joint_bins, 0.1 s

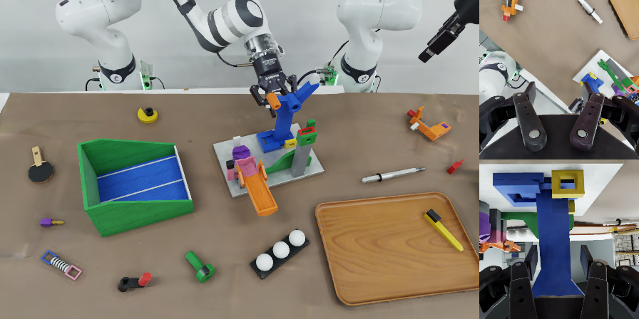R joints 34 9 38 -134 -103 129 -43, 303 113 103, 83 30 -47, -32 95 3, 53. L joints -17 -35 16 -125 -7 84 -51, 333 421 341, -12 -28 -95, 80 -59 7, 64. Camera 1030 -45 896, -58 3 -82, 2 100 2

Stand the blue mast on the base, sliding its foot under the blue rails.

128 125 128 130 146 130 127 120 128 128 128 128 128 128 128 187
